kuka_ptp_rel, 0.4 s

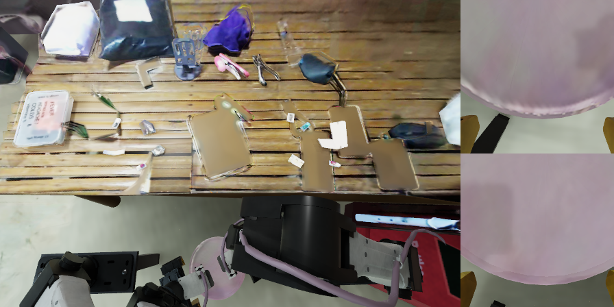R joints 78 141 32 35 -12 -36, 20 -43 289, -16 31 -94, 90 43 -1, 94. L joints -117 143 21 42 -13 -50, -52 122 290, 13 -25 -96, -91 -42 -1, 94. Camera 49 1 1037, 37 -2 -93, -3 -100 1

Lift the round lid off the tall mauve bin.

R: PTP_REL {A1 -0.06, A2 0.27, A3 -0.20, A4 0.73, A5 -0.21, A6 -0.08}
L: PTP_REL {A1 -0.16, A2 1.99, A3 1.04, A4 0.87, A5 -0.03, A6 -0.17}
